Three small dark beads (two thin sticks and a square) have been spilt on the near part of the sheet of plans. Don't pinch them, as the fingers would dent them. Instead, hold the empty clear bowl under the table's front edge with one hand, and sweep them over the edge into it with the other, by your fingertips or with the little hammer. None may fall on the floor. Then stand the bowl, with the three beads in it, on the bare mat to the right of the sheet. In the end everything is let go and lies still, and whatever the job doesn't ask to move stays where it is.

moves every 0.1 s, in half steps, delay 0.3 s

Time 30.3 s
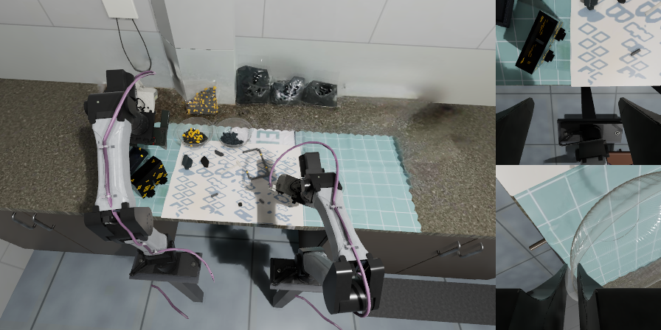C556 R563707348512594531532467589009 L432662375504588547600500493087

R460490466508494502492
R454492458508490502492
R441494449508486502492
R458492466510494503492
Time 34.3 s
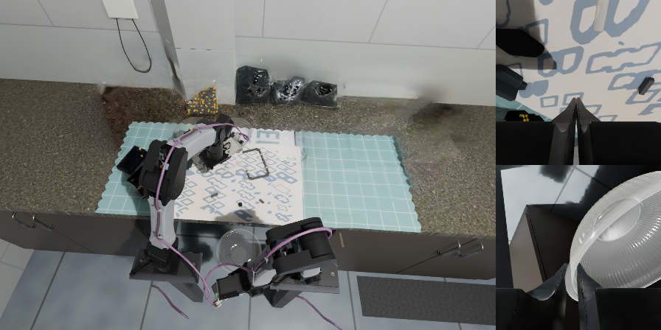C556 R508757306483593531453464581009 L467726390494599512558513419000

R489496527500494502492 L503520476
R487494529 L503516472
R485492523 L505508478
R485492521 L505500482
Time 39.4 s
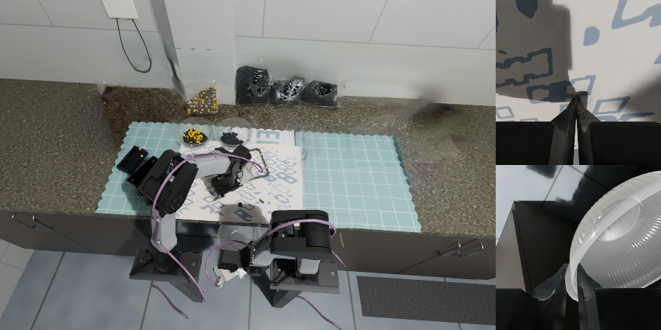C556 R507757319482593531451464579009 L478737368492599511552514416000

L533502440
L531502438500494502500
L531500438500494502500
L531500438500492502500
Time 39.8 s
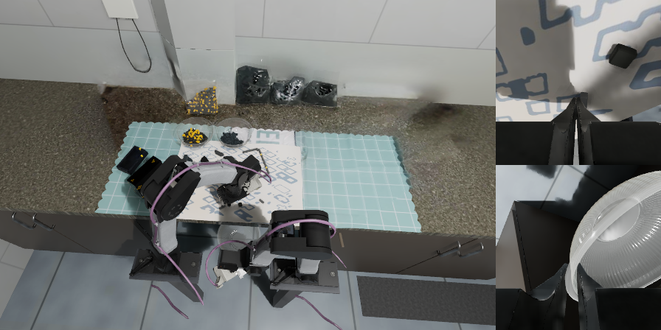C556 R507757319482593531451464579009 L484737359492599511551514415000

L531500440498492502500
L529502440498492502500
L529502440498492502500
L518476465498494502500
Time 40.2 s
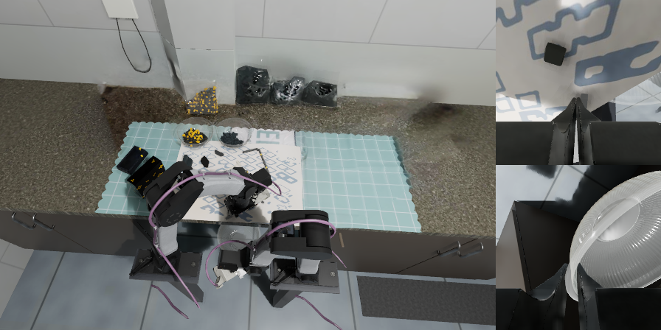C556 R507757319482593531451464579009 L491737349493599512551514415000

L505448490498494502500
L514442531502502498500
L533446564505510490500
L530468587504518494500
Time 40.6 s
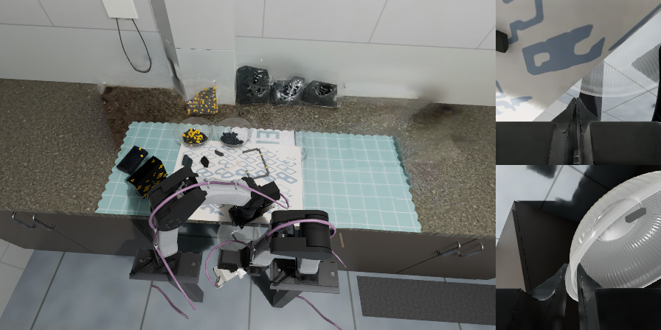C556 R507757319482593531451464579009 L493736339489599510550514415000

L519486597500526500500
L515502597498532504500
L511512596496534508500
L513512595496536506500
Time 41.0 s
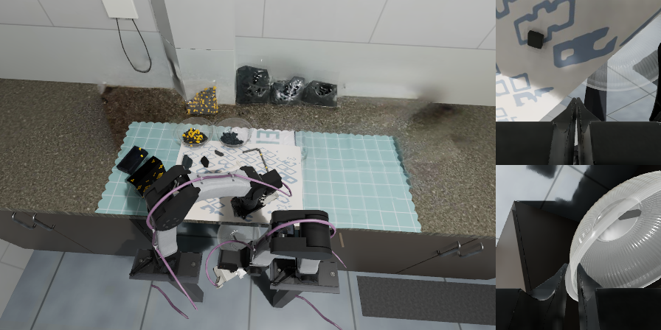C556 R507757319482593531451464579009 L497728347495599513549514414000

L515510597496536506500
L513510593496534504500
L512512583496532504500
L510512572494528504500
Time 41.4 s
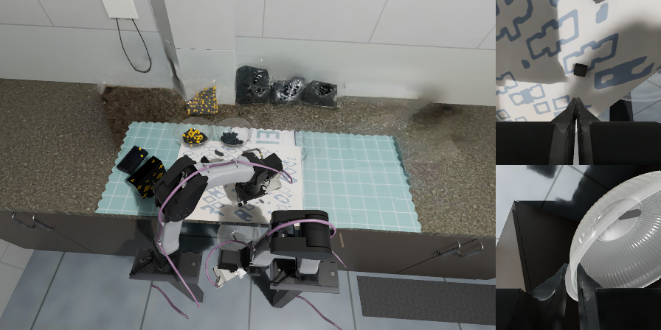C556 R507757319482593531451464579009 L500728361496599515536515408000

L507514556494524504500
L506518538494520504500
L505520524494518504500
L504520508494514502500
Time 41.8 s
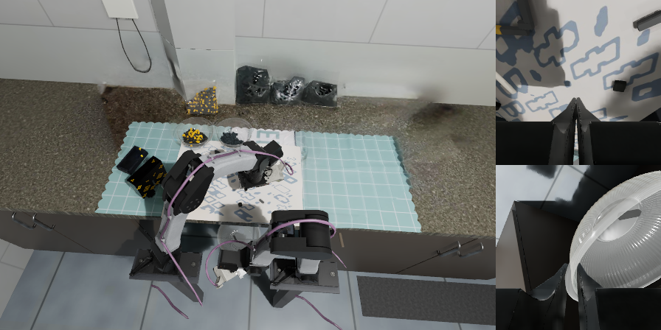C556 R507757319482593531451464579009 L502727373497599516524516404000

L502520498494508502500
L501520490494506500500
L499522484494504502500
L495520480492502502500
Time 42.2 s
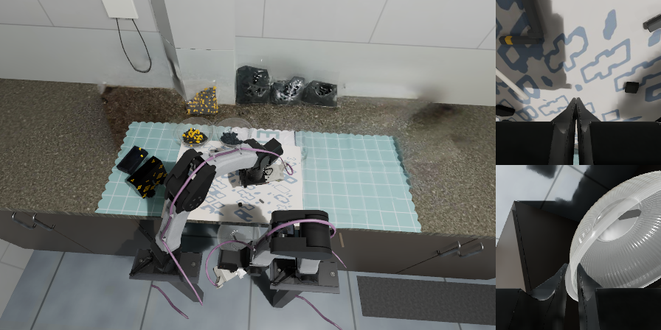C556 R507757319482593531451464579009 L502728376497599516516516403000

L499514480494502500500
L501510480
L501506482
L503500490
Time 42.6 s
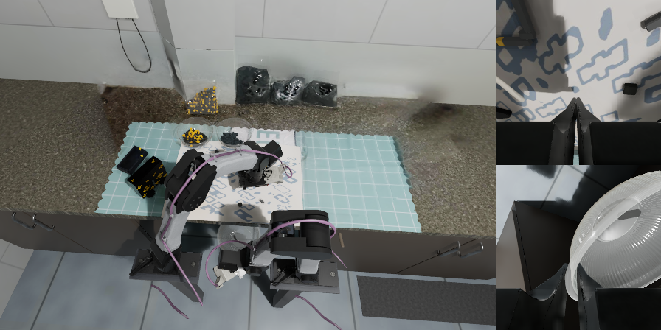C556 R507757319482593531451464579009 L501730374496599515515516402000

L506498494
L506500496
L504500496
L504500496
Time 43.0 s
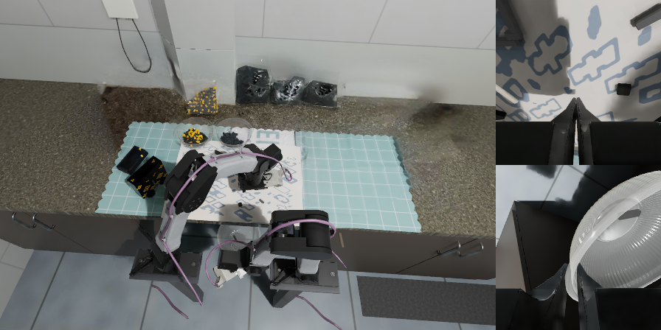C556 R507757319482593531451464579009 L501731373495599514515515402000

L504500496
L504500496
hold
hold
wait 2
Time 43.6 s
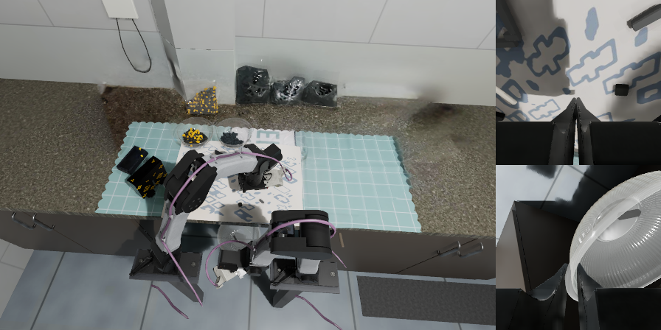C556 R507757319482593531451464579009 L501731372496599514515514402000

hold
L498510494
L497518486
L497522482
L497520484
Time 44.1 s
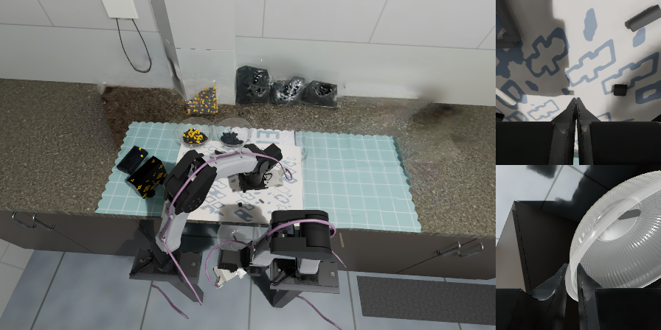C556 R507757319482593531451464579009 L501731372497599513515514402000

L497516488
L498514490
L498514490
L498514490
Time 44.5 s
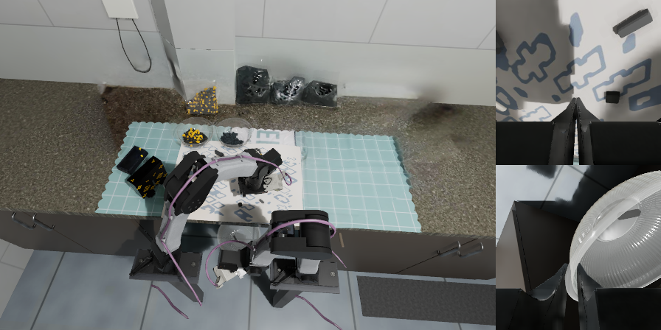C556 R507757319482593531451464579009 L501734369497599513515514402000

L498510490
L498506494
hold
hold
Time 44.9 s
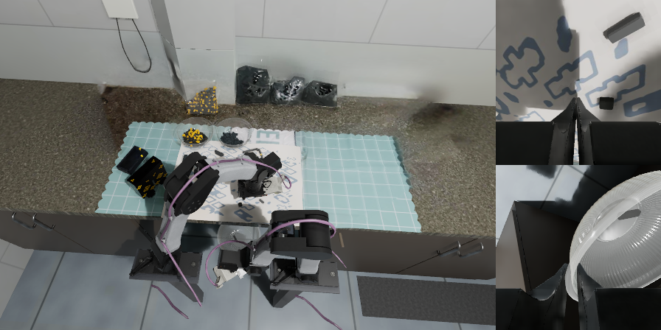C556 R507757319482593531451464579009 L501737368497599513515513402000

hold
L500500492
L501500484
L503500476
L505500474
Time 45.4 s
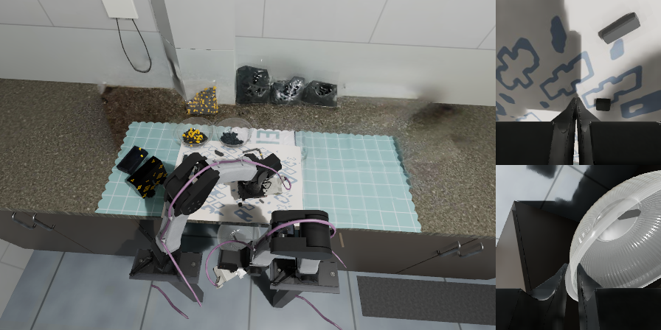C556 R507757319482593531451464579009 L501737367497599513515513402000

L504500470
L504500466
L504500460
L506500454
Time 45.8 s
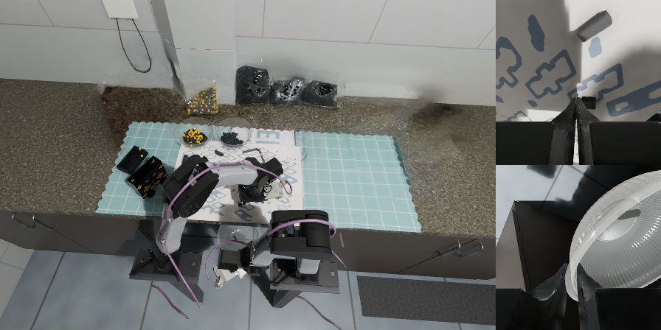C556 R507757319482593531451464579009 L501737363497599513514513402000

L505502446
L507502442
L505502440
L507502440
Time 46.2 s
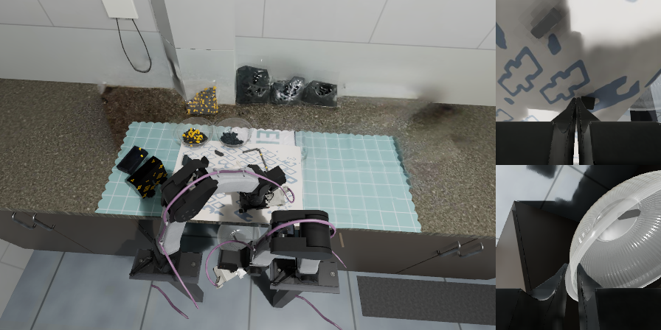C556 R507757319482593531451464579009 L503737355497599513513513402000

L507500440504494502500
L507500442504494502500
L502474468
L498448496504496502500
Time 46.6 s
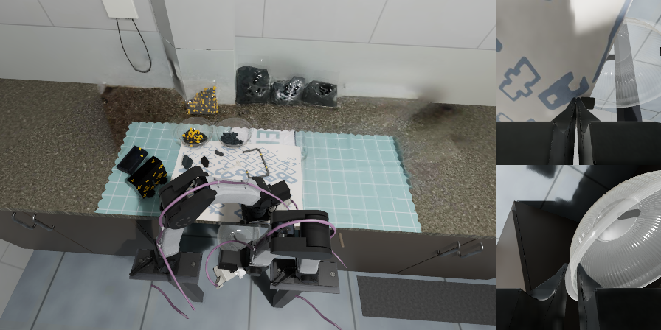C556 R507757319482593531451464579009 L504737343497599512512513402000

L512444531504506500500
L539450558506518496500
L552468581506530496500
L549488592504536500500
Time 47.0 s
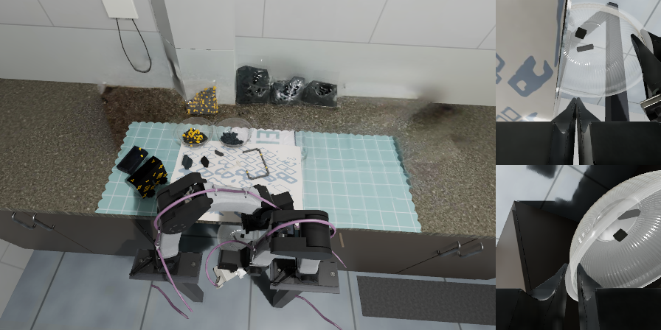C556 R507757319482593531451464579009 L504733336495599511512512401000

L536508580502536506500
L532516578501540510500
L538514584501544510500
L538512580500540508500
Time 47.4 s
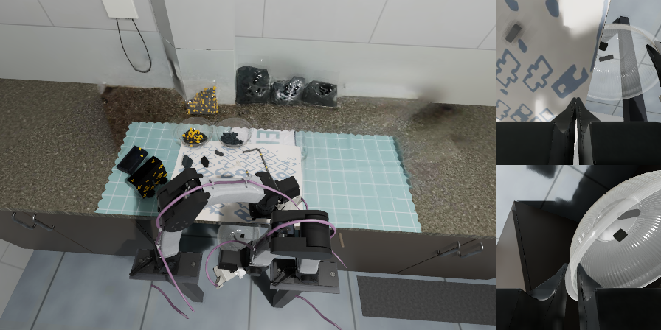C556 R507757319482593531451464579009 L512727346503599515502515401000

L538514582498540506500
L540516582498544506500
L538518576496540506500
L534518574496540506500
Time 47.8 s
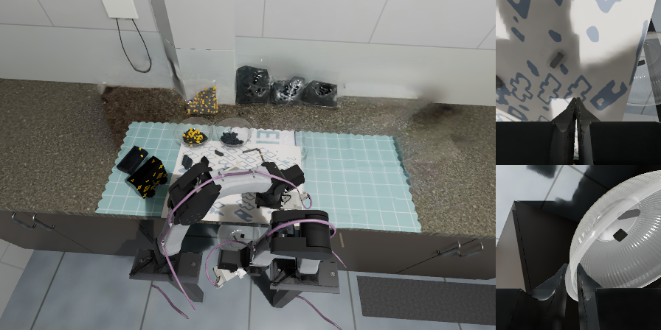C556 R507757319482593531451464579009 L518727357504599515484516403000

L533520568496538506500
L531520567498534506500
L520522549496526506500
L516524535496524506500
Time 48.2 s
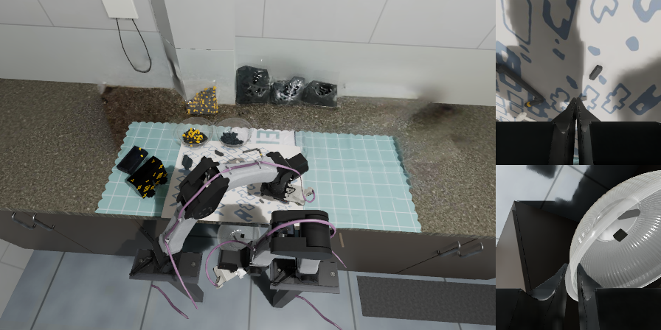C556 R507757319482593531451464579009 L524726368506599515467516407000

L513526527496522504500
L509528512496516504500
L502528502496510504500
L498528496496506504500
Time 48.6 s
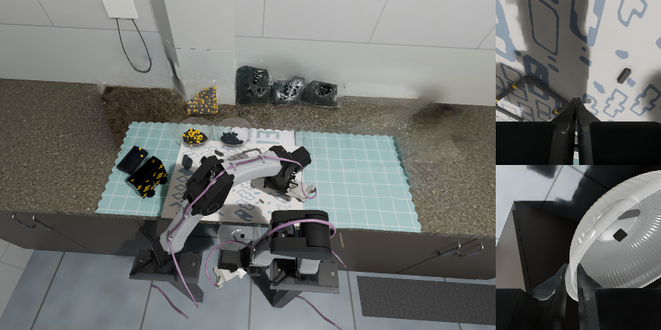C556 R507757319482593531451464579009 L527726373507599514455516412000

L495530488496504504500
L491528484494504506500
L491522484496504504500
L495514482
